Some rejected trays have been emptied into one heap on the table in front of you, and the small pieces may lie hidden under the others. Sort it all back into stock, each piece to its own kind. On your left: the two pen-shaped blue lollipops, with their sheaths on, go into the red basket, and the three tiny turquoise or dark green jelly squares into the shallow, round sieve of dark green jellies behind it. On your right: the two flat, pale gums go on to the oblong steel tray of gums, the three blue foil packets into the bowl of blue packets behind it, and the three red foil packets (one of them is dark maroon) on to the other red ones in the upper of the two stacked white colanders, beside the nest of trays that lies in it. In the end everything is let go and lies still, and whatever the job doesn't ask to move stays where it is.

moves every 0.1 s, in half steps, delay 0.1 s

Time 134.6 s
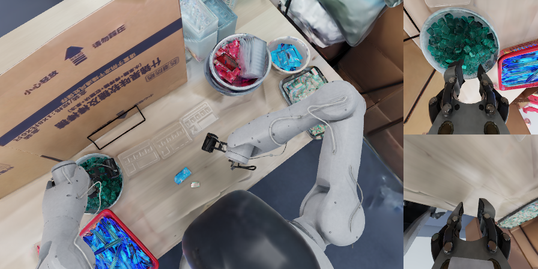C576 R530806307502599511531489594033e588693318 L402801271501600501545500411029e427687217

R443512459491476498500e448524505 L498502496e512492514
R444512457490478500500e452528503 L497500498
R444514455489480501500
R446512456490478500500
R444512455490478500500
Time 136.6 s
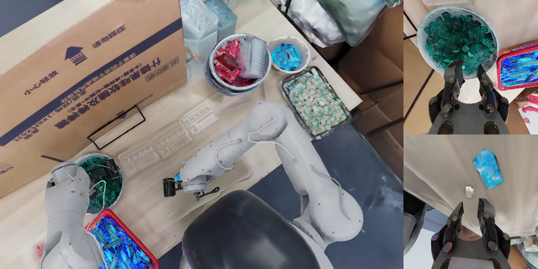C576 R496820278501600500487500599033e549710311 L402801270501600500546500411029e431684222

R495514496 Le513496513
R497510498 Le515496514
R500506500 L497498498
hold
hold
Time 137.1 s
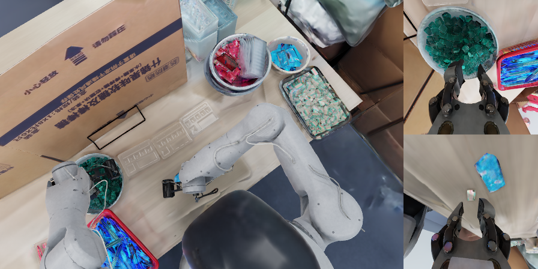C576 R495822277501600500487500599033e549711310 L402801271501600500546500411029e432683223

hold
hold
hold
hold
hold
hold
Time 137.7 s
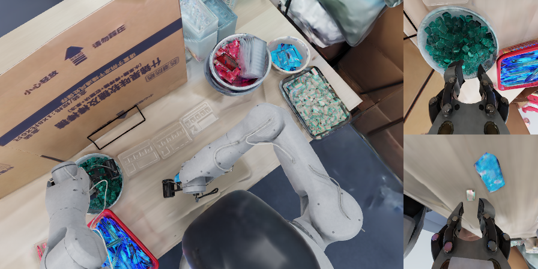C576 R495822278501600500487500599033e549712310 L402801271501600500546500411029e433683223

R499506502
R499510502500502500500
R500512500
R500512500500504500500
R500514500
R498514499498504499500
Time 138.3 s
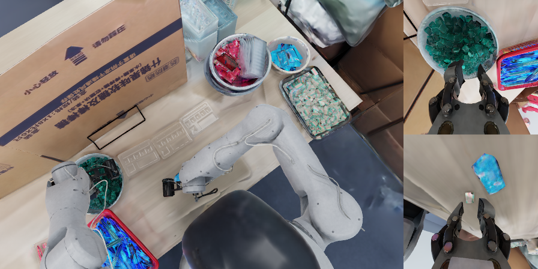C576 R495825278501600501490499599033e548713310 L402801271501600500546500411029e433683223

R498512499
R500512497
R501512496
R502508497
R501506498
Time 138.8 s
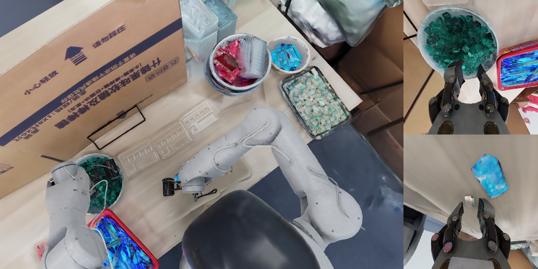C576 R495828278501600500491500600033e548716309 L402801271501600500546500411029e433683223

R498508499
R498508499
R501508498
R501504498
R500500500
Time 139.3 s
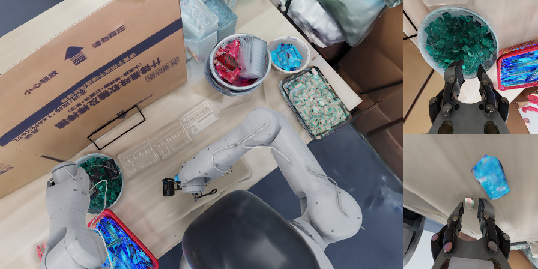C576 R495829278501600500491500600032e548716309 L402801271501600500546500411029e433683223

hold
R500498500
R500496500
R500494500
R502494501
R499494504
R496494505
R496494505
R498494503
R496498505
R496500505
R496500505502500501479
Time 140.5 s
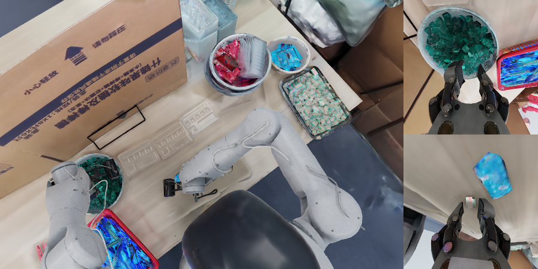C576 R495829278502600500491501600032e548716309 L402801271501600500546500411029e433683223

R499500502500500500479
R499500502500500500487
R499498502500500500494
R498498499500500500494
R500498500500500500494
R500486500500500500504
R499472502
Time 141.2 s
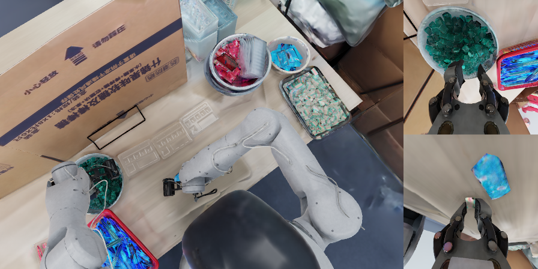C576 R495828277502600499490501600018e548715309 L402801271501600500546500411029e433683223

R495448504502502501490
R494432505
R494454505
R494482508
R496496505
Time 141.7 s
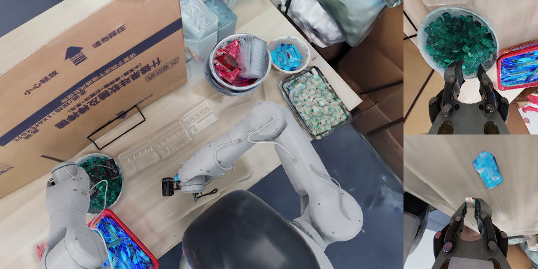C576 R495819278502600500491500600017e550710311 L402801271501600500546500411029e433683223

R498496503
R498496503
R498496503
R498498503
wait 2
R519496515
R538494526
R554496539
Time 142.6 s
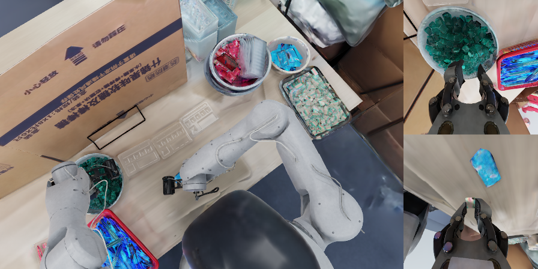C576 R498818280501600500491500600017e553708313 L402801271501600500546500411029e433683223

R560496541
R561494542
R558494542
R558494542e572494515
R561494542e576496513
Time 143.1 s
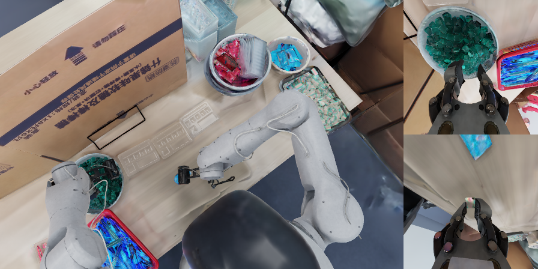C576 R512816291501600501491499600017e567704317 L402801271501600500546500411029e433683223

R560496536
R561496539
R560494541
R560494541
R560494541
